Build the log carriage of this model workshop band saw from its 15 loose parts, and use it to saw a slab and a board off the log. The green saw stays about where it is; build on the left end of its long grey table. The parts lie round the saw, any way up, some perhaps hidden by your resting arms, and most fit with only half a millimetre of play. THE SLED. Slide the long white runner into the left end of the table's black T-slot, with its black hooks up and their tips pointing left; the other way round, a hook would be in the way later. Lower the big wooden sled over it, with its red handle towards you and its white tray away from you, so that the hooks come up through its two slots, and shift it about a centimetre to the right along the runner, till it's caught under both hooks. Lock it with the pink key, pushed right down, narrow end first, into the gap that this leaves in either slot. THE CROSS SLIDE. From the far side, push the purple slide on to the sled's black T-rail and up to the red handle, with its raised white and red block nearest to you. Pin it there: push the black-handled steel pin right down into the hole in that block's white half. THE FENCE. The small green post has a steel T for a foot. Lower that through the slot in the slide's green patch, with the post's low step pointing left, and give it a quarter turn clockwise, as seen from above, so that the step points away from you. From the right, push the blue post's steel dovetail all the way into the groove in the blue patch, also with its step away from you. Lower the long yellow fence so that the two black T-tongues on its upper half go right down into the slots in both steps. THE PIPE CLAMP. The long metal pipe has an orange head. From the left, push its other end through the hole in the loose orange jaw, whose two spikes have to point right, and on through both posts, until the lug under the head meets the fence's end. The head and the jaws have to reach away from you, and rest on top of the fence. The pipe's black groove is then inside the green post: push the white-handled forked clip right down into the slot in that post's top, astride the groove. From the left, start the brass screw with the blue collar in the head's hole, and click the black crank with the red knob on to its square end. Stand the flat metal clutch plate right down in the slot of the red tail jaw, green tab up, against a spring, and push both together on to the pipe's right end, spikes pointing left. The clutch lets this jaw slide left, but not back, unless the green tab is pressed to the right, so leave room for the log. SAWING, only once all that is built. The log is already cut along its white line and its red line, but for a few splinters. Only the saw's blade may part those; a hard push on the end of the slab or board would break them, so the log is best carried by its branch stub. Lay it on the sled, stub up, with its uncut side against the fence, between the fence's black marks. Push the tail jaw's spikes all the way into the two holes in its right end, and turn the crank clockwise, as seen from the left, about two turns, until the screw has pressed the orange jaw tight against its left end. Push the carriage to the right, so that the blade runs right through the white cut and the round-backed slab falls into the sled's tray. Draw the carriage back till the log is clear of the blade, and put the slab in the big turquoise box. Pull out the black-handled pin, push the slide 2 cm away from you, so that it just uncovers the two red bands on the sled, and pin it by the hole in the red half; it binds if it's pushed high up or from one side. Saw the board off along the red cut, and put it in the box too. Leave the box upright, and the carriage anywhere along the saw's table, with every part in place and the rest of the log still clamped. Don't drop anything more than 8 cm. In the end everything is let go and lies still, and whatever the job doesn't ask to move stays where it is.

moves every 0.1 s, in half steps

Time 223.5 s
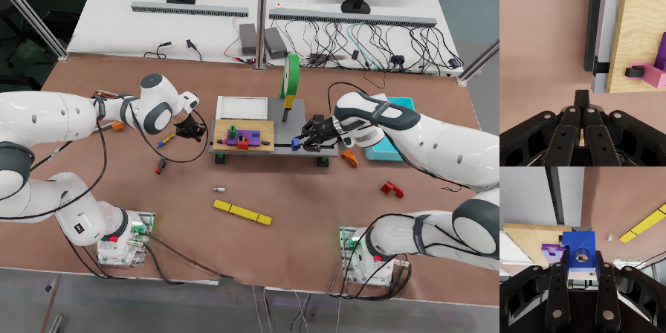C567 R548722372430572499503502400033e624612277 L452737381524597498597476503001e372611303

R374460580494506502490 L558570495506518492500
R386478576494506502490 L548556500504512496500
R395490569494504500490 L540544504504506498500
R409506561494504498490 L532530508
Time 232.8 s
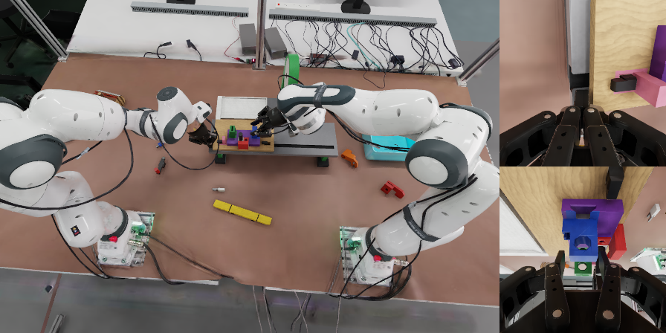C567 R506730391429570501499500400045e612621314 L461747380526596499596474497001e383613310

R548494498
R554488497
R558484495
R558484489
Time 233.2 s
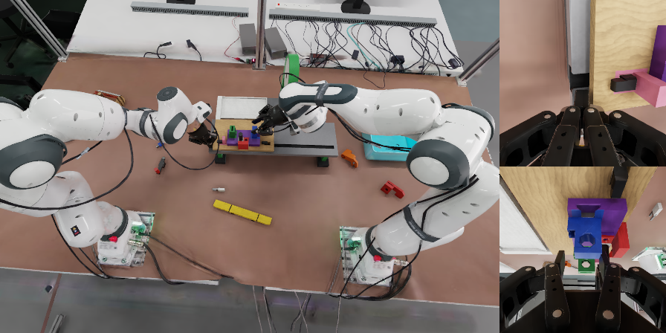C567 R507728393428570502498501400045e613621313 L461747380526596499596474497001e383613310

R557486485
R555494483498500494500
R553500483498500494500
R551504479496500494500
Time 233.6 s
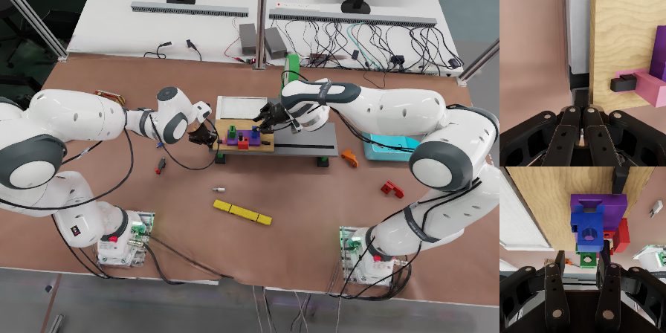C567 R508726393428569503498501400045e613620312 L461747380526596499596474497001e383613310

R549508480496498494500
R549508480496498494500
R549508480496498494500
R549508480496500494500
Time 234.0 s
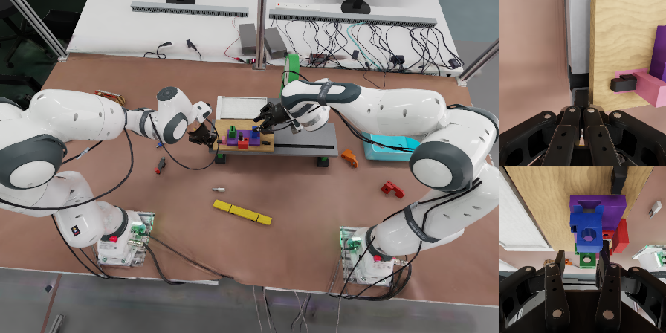C567 R508726393428570502498501400045e613620312 L461747380526596499596474497001e383613310

R547508482496500494500
R547508482498500494500
R547506482498498494500
R547506482498498494500
R547506482498498494500
R547506482
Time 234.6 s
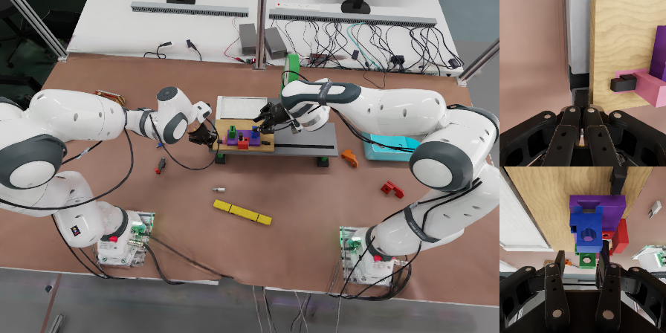C567 R509726393428570502498501400045e614620312 L461747380526596499596474497001e383613310

R547506482
R543506482
R531504484
R517502487
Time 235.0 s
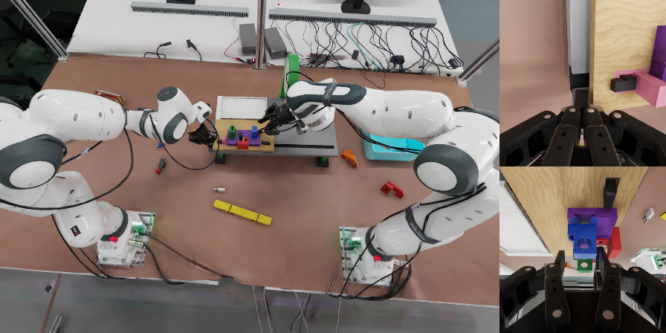C567 R514726392430571501498500400045e615619309 L461747380526596499596474497001e383613310

R506504492
R502504494
R500506496
R500506496
R500504498
R500504498
R500504498
R500504498
R500504498
R500504498
R500504498
hold
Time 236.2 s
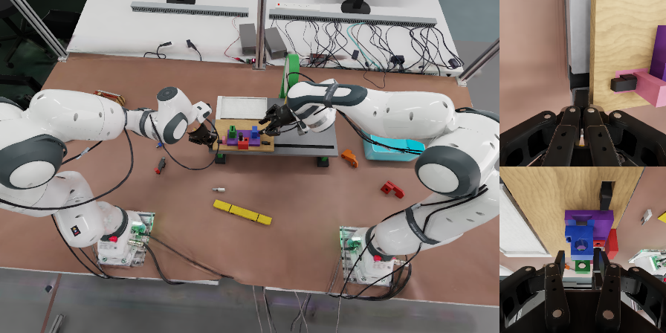C567 R514727391430571501498500400045e615618308 L461747380526596499596474497001e383613310

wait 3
R508490502 L490490500
R520478501 L480480501
R532464498506496496500 L470470498
R544454496512490491500 L460458496500498500500
R559438485519480483500 L459454484496492502540
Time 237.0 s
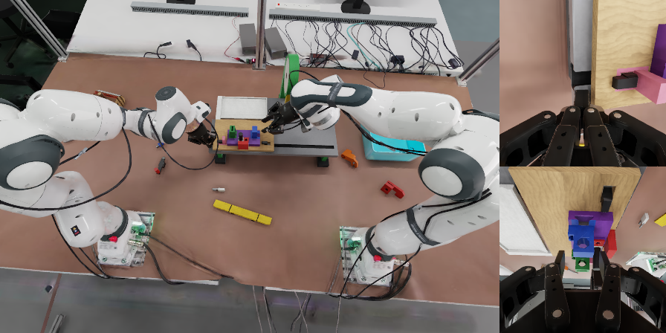C567 R518723391432573500503503400045e617617305 L460746380527596499596473497001e382613309

R571426474525472477500 L461456474494486504540
R584410462531464470500 L476466455490478506540
R592398451534458466500 L489478440488472509540
R597400445532454464500 L508494420485460515531
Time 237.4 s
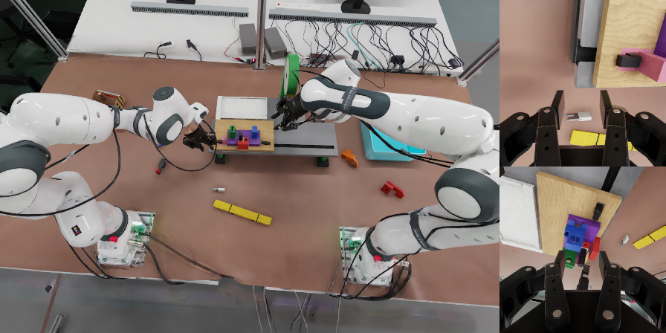C567 R530712387445583499524515404045e621613292 L460743373525597496596476510045e378612305

R597406443530454464500 L523508405481450519519
R603424447528454467500 L539520392479438525506
R608438453526452467500 L550530387477432527500
R624456456526444465500 L558540387480430531500
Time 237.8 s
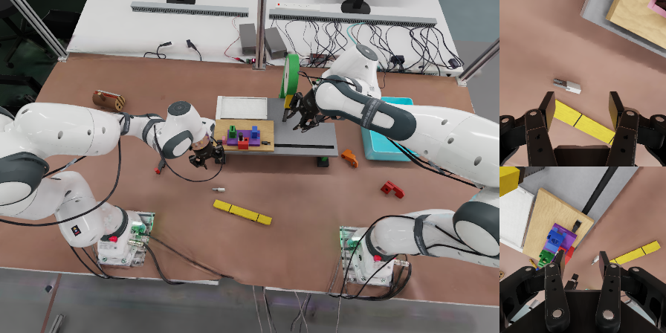C567 R546700379463593499549519415045e625612275 L467746353517598490590489542058e380612303

R636464459524438463500 L567552393480428533500
R638476465520436465500 L571560402482428535500
R635484469516436465500 L578566410482430537500
R623492474512438469500 L572568422486434535500
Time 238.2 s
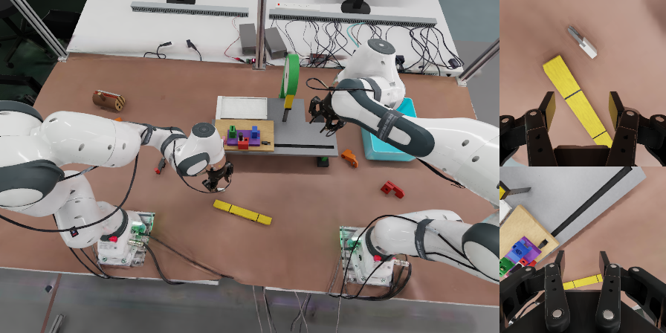C567 R568697373484599499575512435045e627613265 L477754333507598484568507573058e390614305

R609498479511442473500 L569570430488438535500
R591504481507448478500 L557570445492446532500
R579506484505452482500 L548568456494450530500
R559510487505460486500 L537560474495460526500
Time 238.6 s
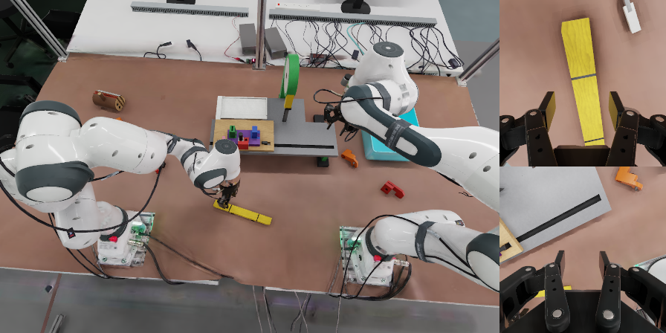C567 R583698370498600498589501455045e629614260 L485764320498598478543520588058e402618308

R546514492503466490500 L525554489497468522500
R526514495504476496500 L516548501501480514500
R514512499504484500500 L510546507502488510500
R502506504504488502500 L509538512502494506500
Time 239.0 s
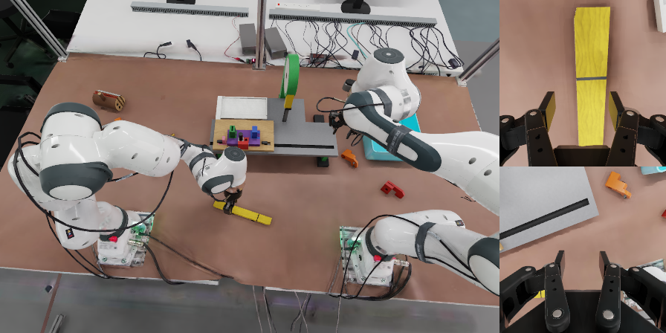C567 R589701368502600497593497462045e629615258 L486771317494597476533525591058e409622310

R496498508504490502500 L509530514
R495494512506490504500 L511520515
R493492512506490504500 L511512517
R493492512506492504500 L513506517
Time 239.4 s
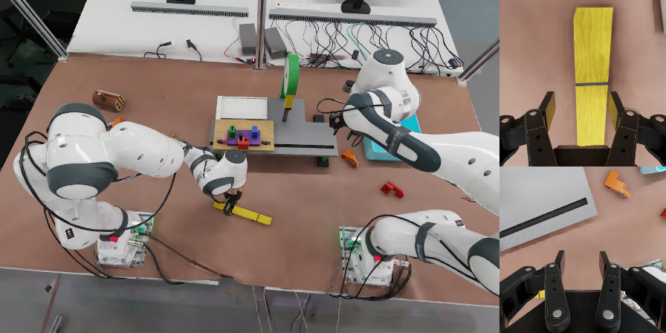C567 R589702367503600497593496463045e629615258 L486773316493597476532525591058e411623311

R493492512506492504500 L513504519
R493492512506492504500 L513504519
R493492512506492504500 L511504517
R493492512506492504500 L511504517
R493492512506492504500 L511504517
R493494512506492504500 L511504517
